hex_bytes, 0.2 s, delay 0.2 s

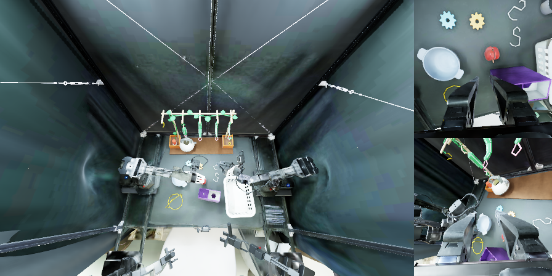R 99 920 279, -72 34 60, 64 67 38, 34. L -62 1063 210, 11 98 20, 97 -6 -22, 19. Camera 1254, 2 90 44, 100 -2 0

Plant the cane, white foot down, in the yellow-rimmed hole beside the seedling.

7FA7EF7F18177F27FF6DF71090B7FD81774E7CAAFB
